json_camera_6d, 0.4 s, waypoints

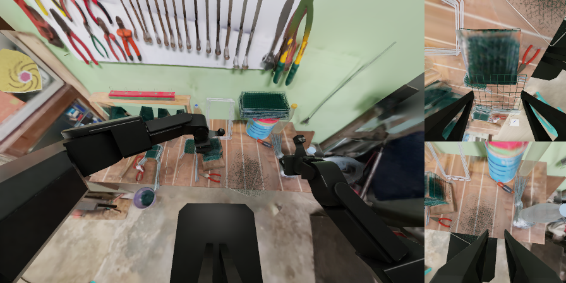R 303 81 527, -3 -3 100, 100 -6 2, 29. L -49 18 636, 0 49 87, 20 85 -48, 85. Base. Camera 733, -1 -50 -86
{"right": {"position": [0.303, 0.081, 0.527], "rotation": [-0.063, -0.998, -0.028, 0.998, -0.064, 0.024], "gripper": 0.029}, "left": {"position": [-0.049, 0.018, 0.636], "rotation": [0.980, -0.176, 0.097, 0.201, 0.854, -0.479], "gripper": 0.085}, "base": [0.000, 0.000, 0.000]}

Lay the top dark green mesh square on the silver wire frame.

{"right": {"position": [0.303, 0.081, 0.527], "rotation": [-0.063, -0.998, -0.028, 0.998, -0.064, 0.024], "gripper": 0.030}, "left": {"position": [-0.180, 0.086, 0.621], "rotation": [0.996, -0.085, 0.015, 0.082, 0.875, -0.477], "gripper": 0.081}, "base": [0.000, 0.000, 0.000]}
